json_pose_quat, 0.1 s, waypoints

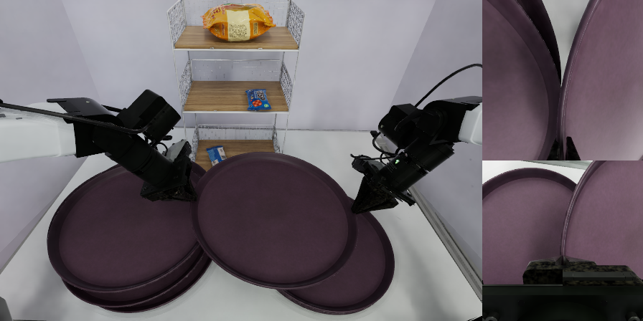R 241 -241 173, -12 53 -84, 8 85 52, 4. L 254 110 185, 14 -50 -86, -8 -87 49, 6. Camera -84 5 589, 75 0 -66, 1 -100 1
{"right": {"position": [0.241, -0.241, 0.173], "rotation": [0.069, -0.024, -0.959, -0.272], "gripper": 0.004}, "left": {"position": [0.254, 0.110, 0.185], "rotation": [0.256, 0.963, -0.020, 0.076], "gripper": 0.006}}

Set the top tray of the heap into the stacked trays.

{"right": {"position": [0.254, -0.283, 0.171], "rotation": [0.071, -0.016, -0.957, -0.279], "gripper": 0.000}, "left": {"position": [0.261, 0.067, 0.181], "rotation": [0.257, 0.963, -0.011, 0.082], "gripper": 0.000}}
